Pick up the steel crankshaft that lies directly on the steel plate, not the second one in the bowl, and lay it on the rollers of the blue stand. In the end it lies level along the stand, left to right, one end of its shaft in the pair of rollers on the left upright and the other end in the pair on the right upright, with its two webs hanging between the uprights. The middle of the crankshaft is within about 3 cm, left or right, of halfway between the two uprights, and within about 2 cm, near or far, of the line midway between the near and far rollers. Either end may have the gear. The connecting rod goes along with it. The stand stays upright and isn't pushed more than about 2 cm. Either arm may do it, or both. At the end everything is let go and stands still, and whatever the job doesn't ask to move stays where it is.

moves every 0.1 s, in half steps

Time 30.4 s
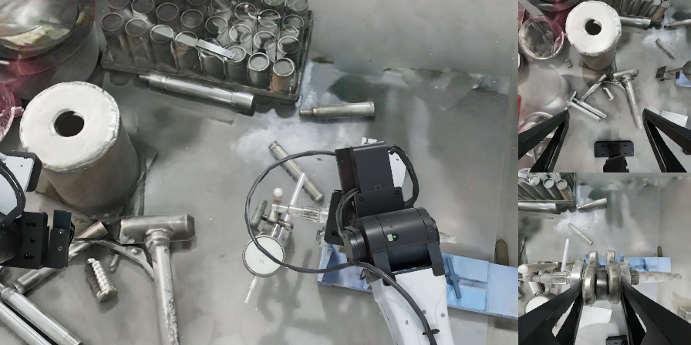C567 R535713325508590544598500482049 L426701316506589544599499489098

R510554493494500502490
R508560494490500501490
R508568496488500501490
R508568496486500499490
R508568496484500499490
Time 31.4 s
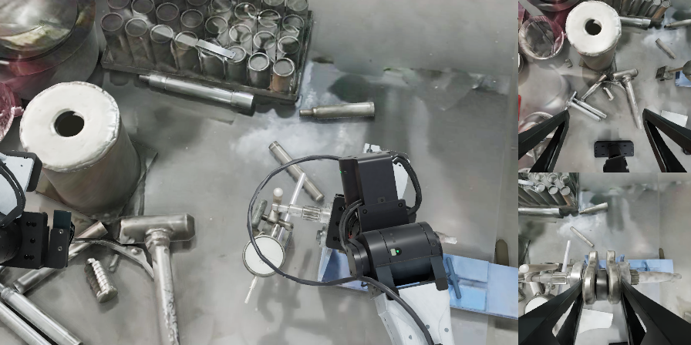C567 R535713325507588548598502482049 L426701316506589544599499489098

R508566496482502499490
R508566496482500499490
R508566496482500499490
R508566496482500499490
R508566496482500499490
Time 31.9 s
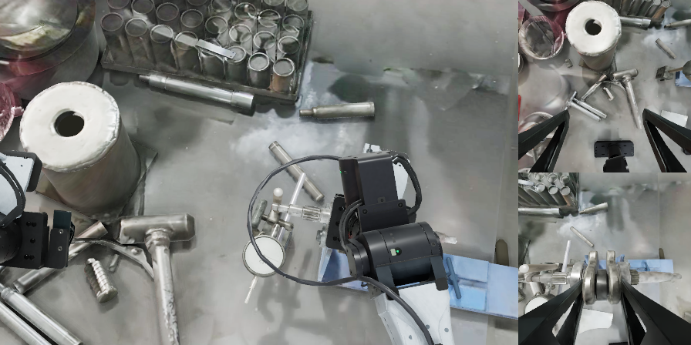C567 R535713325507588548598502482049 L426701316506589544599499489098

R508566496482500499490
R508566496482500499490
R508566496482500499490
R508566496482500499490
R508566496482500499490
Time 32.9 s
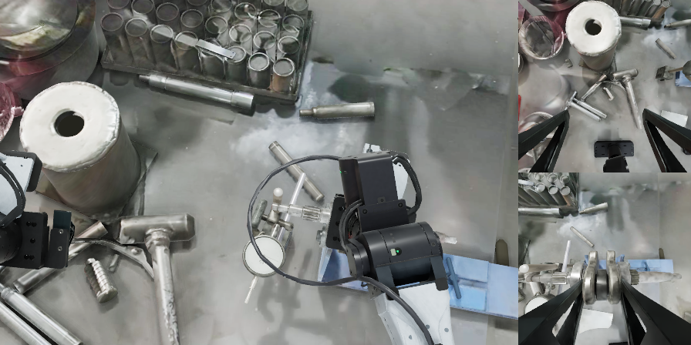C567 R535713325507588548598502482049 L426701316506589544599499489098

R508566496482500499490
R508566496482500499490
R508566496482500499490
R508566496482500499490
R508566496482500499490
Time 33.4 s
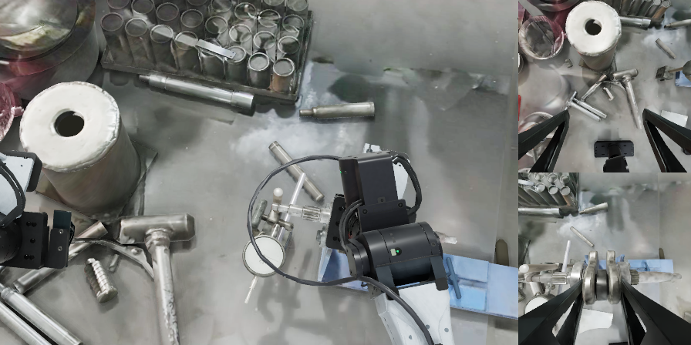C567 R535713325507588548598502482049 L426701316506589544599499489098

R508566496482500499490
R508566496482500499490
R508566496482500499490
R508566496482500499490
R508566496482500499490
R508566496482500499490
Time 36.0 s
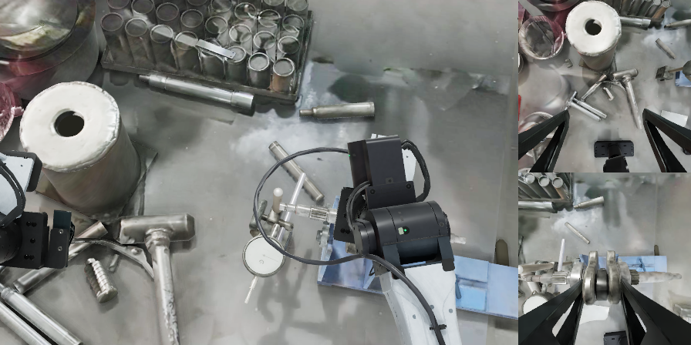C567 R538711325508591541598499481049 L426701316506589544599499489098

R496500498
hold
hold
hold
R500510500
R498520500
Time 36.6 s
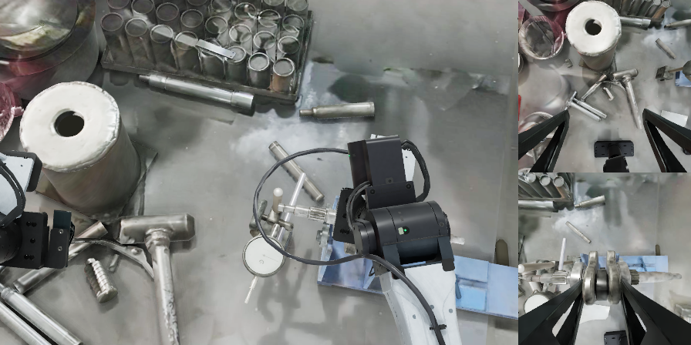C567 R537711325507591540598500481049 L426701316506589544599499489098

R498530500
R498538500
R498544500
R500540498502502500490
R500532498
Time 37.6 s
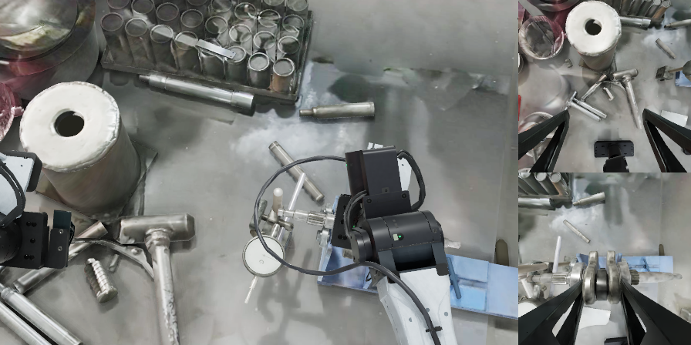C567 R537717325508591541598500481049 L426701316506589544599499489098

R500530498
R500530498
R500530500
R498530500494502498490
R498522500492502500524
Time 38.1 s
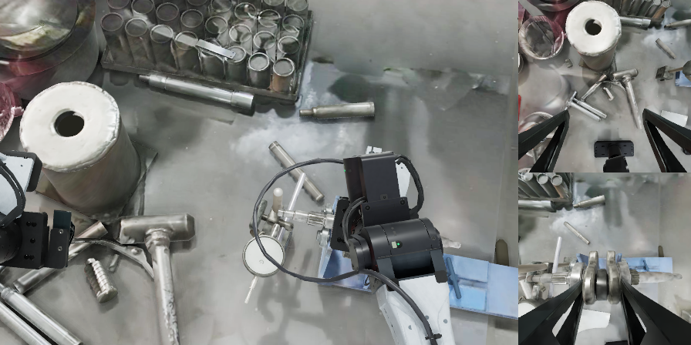C567 R537717325508589545598500481052 L426701316506589544599499489098

R498514500492502500524
R499514490486500501518
R505548454462498496500
R506572430446498495500
R505574418442498493500
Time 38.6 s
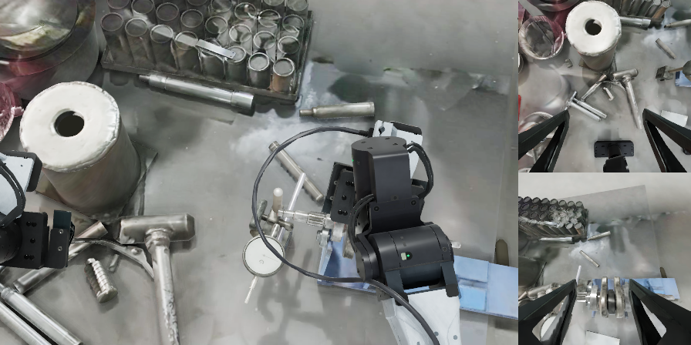C567 R536701334506575566598509481072 L426701316506589544599499489098

R503562402440498493500
R502552390440496493500
R499550374437496491500
R494554364435496492500
R493574368431496490500
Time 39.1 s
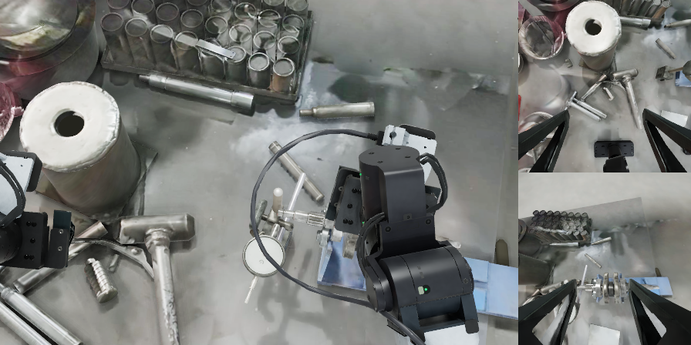C567 R535688327505571570598511482072 L426701316506589544599499489098

R497590380429498490500
R502610400427498488500
R505618416427498488500
R506620426429498488500
R506616430431496488500
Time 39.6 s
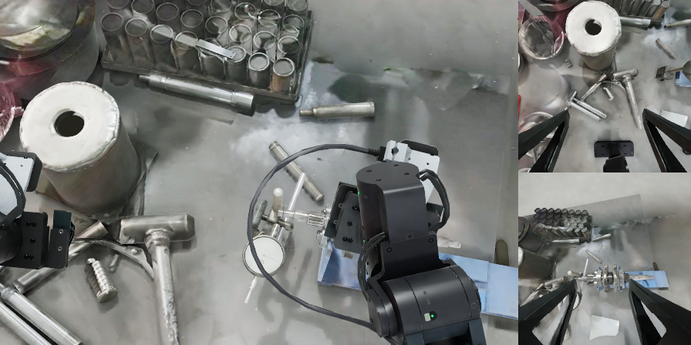C567 R535686321505573568597511481072 L426701316506589544599499489098

R504614434433496488500
R504614434433496488500
R504610436435496488500
R505598438441496489500
R508578435449498491500
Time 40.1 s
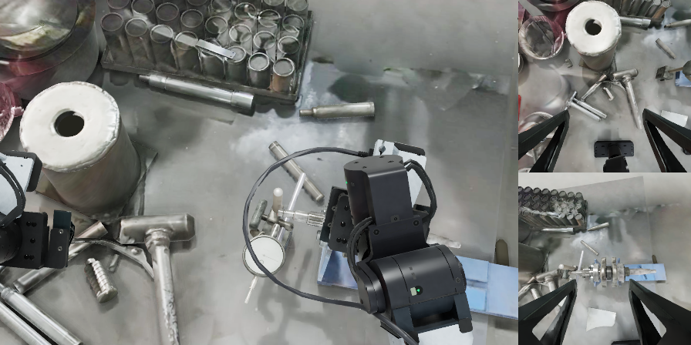C567 R534693321506580559598507480072 L426701316506589544599499489098

R510554435460498494500
R511536441468498494500
R511530447474500495500
R510524457478500495500
R508518465482500495500
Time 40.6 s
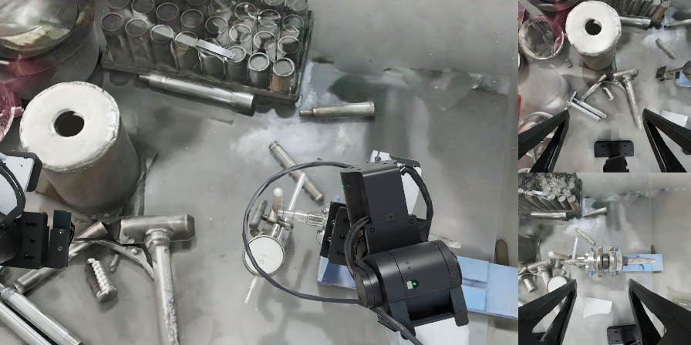C567 R534699316507587549598502481072 L426701316506589544599499489098

R507512474488500497500
R505506482492500498500
R503502490
R502500496
hold
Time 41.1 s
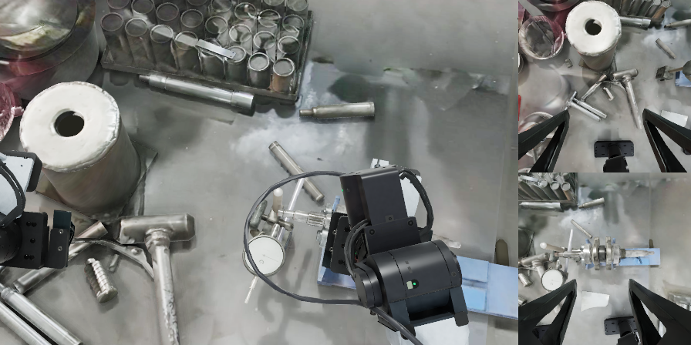C567 R535701313508590544598500481072 L426701316506589544599499489098

hold
R500496502
hold
hold
hold
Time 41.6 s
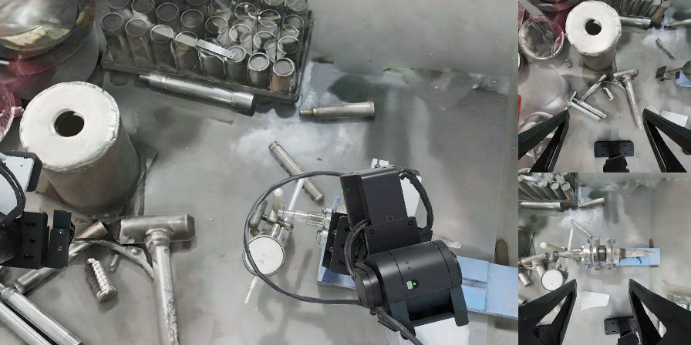C567 R535701312508590544598500481072 L426701316506589544599499489098

hold
R500496502
hold
hold
hold
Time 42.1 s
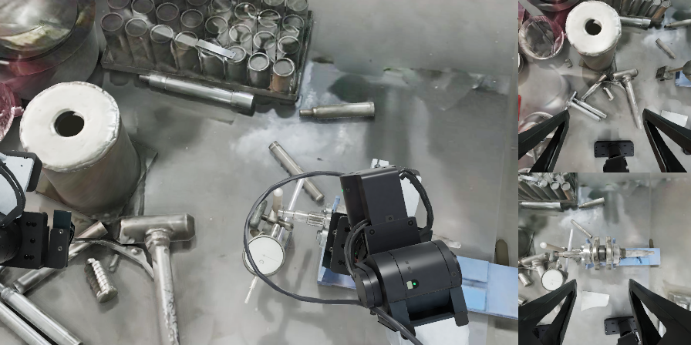C567 R535701312508590544598500481072 L426701316506589544599499489098

hold
hold
hold
hold
hold
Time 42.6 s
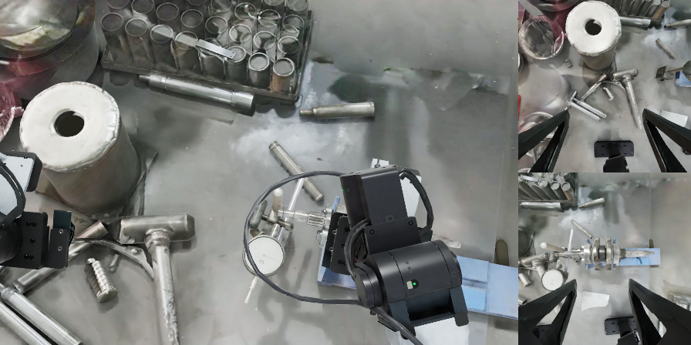C567 R535701313508590544598500481072 L426701316506589544599499489098

done
